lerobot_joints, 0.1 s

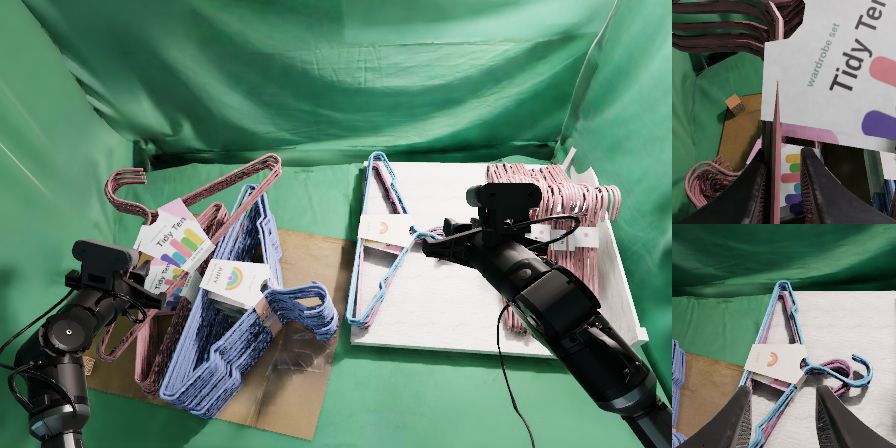R joints 36 77 -86 -22 52 38, 341 -126 372, 79 22 -58, 12 -97 -20, 33. L joints 25 63 -60 -29 40 59, 323 390 292, 83 2 -55, -16 -95 -27, 16. Camera 2 3 910, 54 8 -84, 3 -100 -8
{"right_j1.pos": 36.2, "right_j2.pos": 77.2, "right_j3.pos": -86.3, "right_j4.pos": -22.1, "right_j5.pos": 52.1, "right_j6.pos": 37.7, "right_grip.pos": 33, "left_j1.pos": 24.7, "left_j2.pos": 63.4, "left_j3.pos": -60.4, "left_j4.pos": -29.1, "left_j5.pos": 40.3, "left_j6.pos": 58.7, "left_grip.pos": 16}

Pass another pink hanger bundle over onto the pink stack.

{"right_j1.pos": 37.8, "right_j2.pos": 81.1, "right_j3.pos": -86.0, "right_j4.pos": -30.0, "right_j5.pos": 53.7, "right_j6.pos": 45.9, "right_grip.pos": 33, "left_j1.pos": 28.0, "left_j2.pos": 66.2, "left_j3.pos": -59.2, "left_j4.pos": -27.3, "left_j5.pos": 38.7, "left_j6.pos": 53.4, "left_grip.pos": 0}
